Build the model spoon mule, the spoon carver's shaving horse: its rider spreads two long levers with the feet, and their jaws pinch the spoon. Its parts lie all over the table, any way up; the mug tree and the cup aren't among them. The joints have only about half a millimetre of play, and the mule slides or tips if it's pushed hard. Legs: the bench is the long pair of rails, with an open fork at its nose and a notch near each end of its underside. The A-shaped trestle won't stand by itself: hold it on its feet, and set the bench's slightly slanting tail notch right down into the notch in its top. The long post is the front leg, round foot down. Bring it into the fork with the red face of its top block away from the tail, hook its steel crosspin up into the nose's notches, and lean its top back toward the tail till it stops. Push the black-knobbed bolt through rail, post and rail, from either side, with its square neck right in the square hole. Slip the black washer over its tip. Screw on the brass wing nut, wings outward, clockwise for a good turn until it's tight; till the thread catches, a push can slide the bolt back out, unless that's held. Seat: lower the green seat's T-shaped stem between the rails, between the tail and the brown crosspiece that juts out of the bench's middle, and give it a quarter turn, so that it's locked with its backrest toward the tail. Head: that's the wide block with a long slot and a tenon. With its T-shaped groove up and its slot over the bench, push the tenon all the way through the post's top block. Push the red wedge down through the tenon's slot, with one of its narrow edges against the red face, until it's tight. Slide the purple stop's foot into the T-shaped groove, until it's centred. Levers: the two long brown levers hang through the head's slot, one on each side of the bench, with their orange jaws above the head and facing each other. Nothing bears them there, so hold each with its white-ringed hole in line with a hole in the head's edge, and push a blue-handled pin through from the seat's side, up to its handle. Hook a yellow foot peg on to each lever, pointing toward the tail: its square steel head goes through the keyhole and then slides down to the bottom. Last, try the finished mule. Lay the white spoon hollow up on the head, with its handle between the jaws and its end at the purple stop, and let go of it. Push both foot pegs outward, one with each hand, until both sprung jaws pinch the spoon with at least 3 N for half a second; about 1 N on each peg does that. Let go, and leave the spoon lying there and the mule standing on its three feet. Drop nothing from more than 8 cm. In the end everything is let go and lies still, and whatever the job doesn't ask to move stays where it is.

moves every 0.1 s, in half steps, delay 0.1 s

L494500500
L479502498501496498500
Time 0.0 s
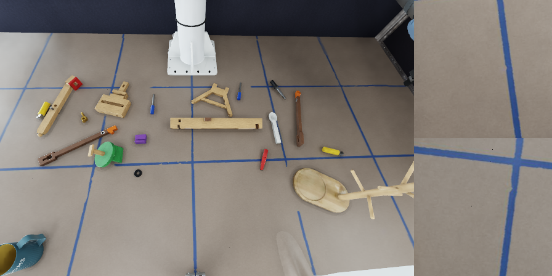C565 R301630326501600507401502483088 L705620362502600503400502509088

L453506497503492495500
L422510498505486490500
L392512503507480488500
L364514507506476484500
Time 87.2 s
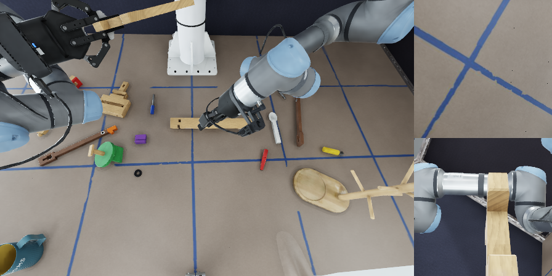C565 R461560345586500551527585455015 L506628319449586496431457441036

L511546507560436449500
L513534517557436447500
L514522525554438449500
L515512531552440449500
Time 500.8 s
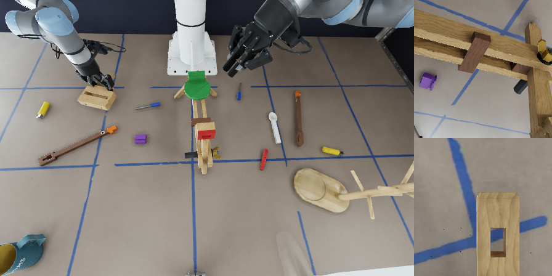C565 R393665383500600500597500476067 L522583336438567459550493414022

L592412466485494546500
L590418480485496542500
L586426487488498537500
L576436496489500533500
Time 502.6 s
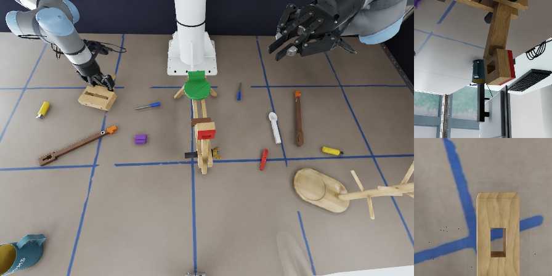C565 R394665383500600500596500474067 L542564331422538450554501416022

R566502468501548502490
R582500459501558504490
R595496453501566504490
R607488447503574503490
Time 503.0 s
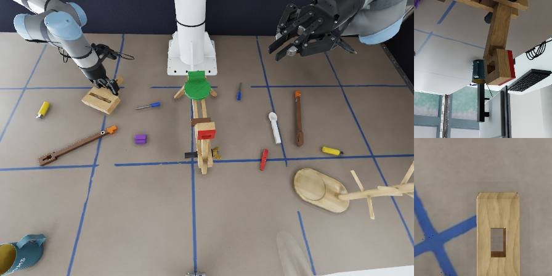C565 R402666379499600501590501456067 L542564331422538450554501416022

R618480442503582503490
R627472437503588503490
R636462432503594503490
R642450431502596506490
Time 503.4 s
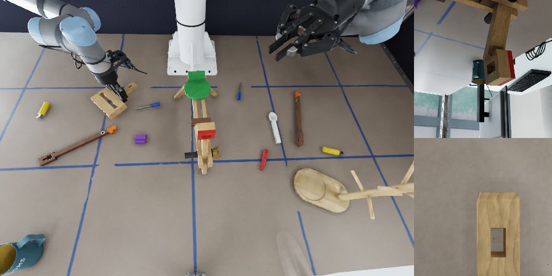C565 R416664373498600502571503430067 L542565331422538450554501416022

R646440429502600506490
R646428429502600506490
R645418432502602506490
R643408432502600506490
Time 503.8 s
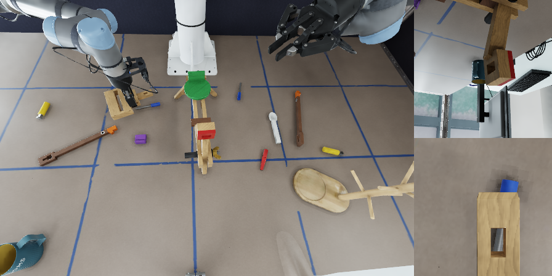C565 R433657364497600504537505407067 L542565331422538450554501416022

R637400436502600506490
R632394440502596506490
R626390446502592506490
R615390451502586506490
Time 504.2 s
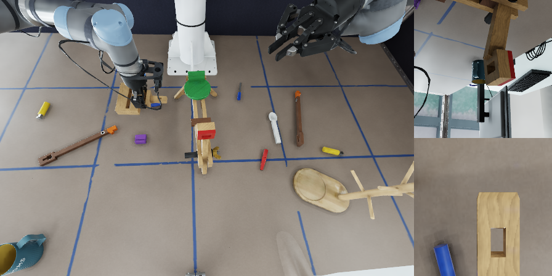C565 R450646357497600506496506400067 L542565331422538450554501416022

R604392457501580504490
R594396464501572504490
R581406470501564504490
R568418476501554504490
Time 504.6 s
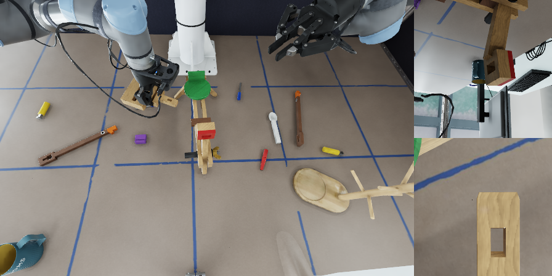C565 R463633351497600507463506407067 L542565331422538450554501416022

R553432480501544502490
R537450485501532502490
R524468491501520502490
R513482494500512500490
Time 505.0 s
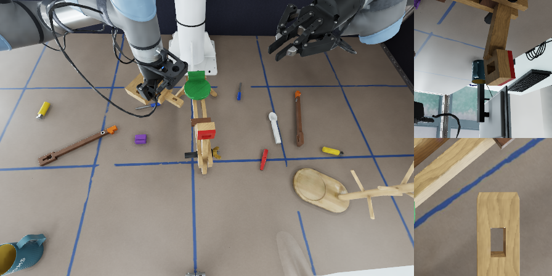C565 R469624349498600508445506416067 L542565331422538450554501416022

R507490496500506500490
R503496497
hold
hold
